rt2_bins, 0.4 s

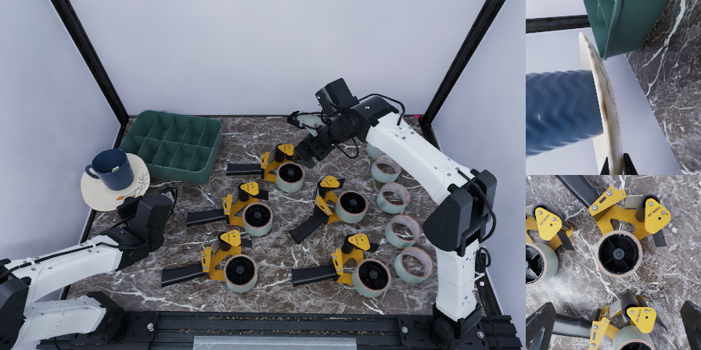R 415 -83 207, 31 43 -85, 78 -63 -4, 94. L 293 396 134, 74 59 -32, -30 -14 -94, 9. Camera -121 12 860, 57 3 -82, 2 -100 -2

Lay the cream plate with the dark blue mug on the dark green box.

0 128 128 128 128 128 128 0 158 120 128 128 128 89 255
